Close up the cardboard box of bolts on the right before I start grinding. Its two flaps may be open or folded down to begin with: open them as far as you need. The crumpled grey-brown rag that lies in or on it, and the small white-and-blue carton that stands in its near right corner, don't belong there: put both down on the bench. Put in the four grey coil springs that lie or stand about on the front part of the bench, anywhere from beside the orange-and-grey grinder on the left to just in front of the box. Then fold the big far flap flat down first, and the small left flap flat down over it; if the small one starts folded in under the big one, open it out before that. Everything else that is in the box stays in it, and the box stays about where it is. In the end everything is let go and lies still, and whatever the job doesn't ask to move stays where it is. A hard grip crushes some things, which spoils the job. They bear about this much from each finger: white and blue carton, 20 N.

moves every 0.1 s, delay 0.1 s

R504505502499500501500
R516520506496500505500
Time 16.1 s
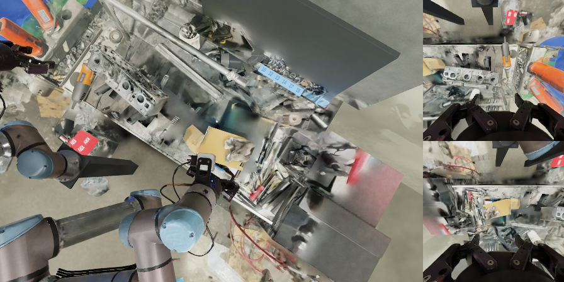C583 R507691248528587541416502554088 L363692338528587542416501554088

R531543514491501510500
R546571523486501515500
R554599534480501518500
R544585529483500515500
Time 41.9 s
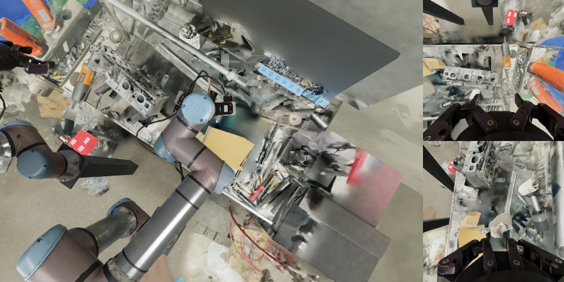C583 R496721300506597522545478586034 L363692338528587542416501554088

hold
R503510504
R509536515
R515571528
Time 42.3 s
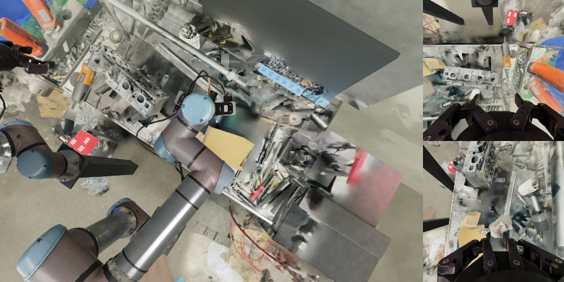C583 R496722300506597522545477586034 L363692338528587542416501554088

R517607538
R514630541
R509607531
R504603524
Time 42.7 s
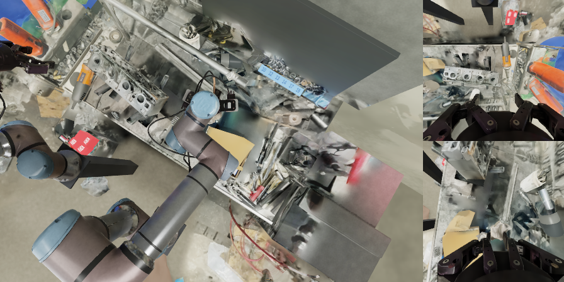C583 R501743309506597522545477586034 L363692338528587542416501554088

R500582516499500500490
R499559509
R498538505
R498522502
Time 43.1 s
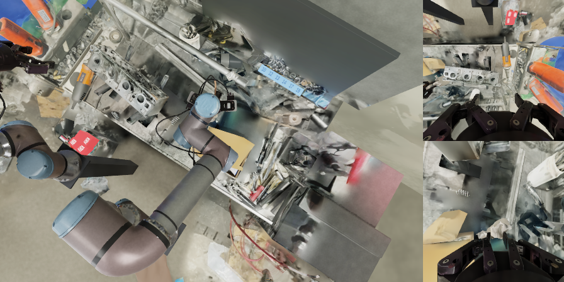C583 R501763313507597522545477586034 L363692338528587542416501554088

R498512501
R499507500
R499504499
R499503499
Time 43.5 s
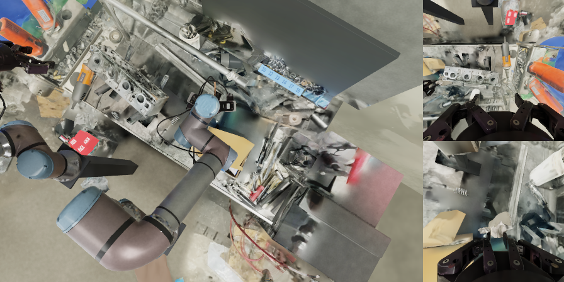C583 R501767314507597522545478586034 L363692338528587542416501554088

hold
hold
hold
hold
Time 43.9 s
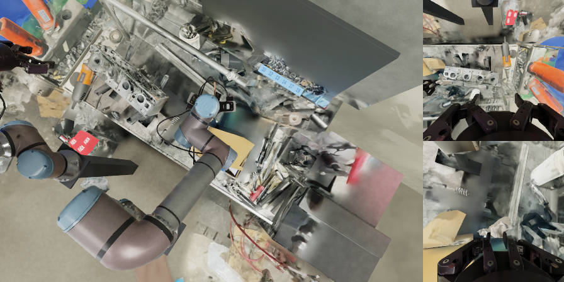C583 R501767314506597521545478586034 L363692338528587542416501554088

hold
hold
hold
hold
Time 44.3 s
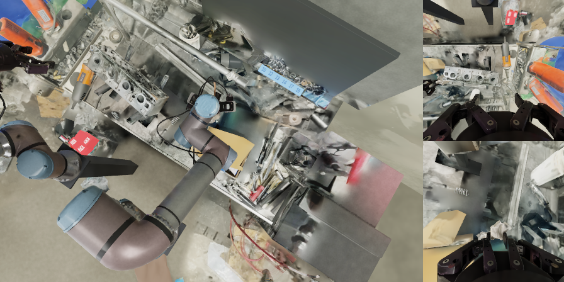C583 R501767314506597521545478586034 L363692338528587542416501554088

hold
hold
hold
R500499501
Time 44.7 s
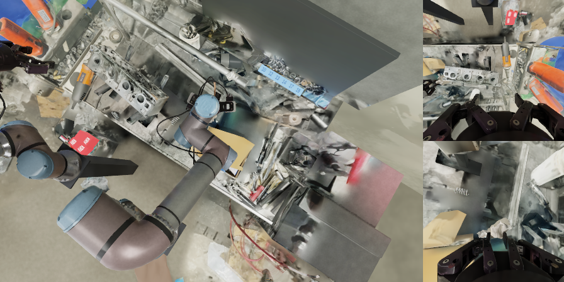C583 R501767314506598521545478586034 L363692338528587542416501554088

R499500501
R498501501
R497502502
R497502502
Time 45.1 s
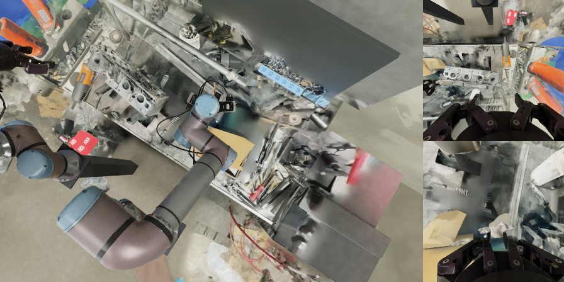C583 R501767314506597521545478586034 L363692338528587542416501554088

R497503501
R497504501
R496504501
R496505501
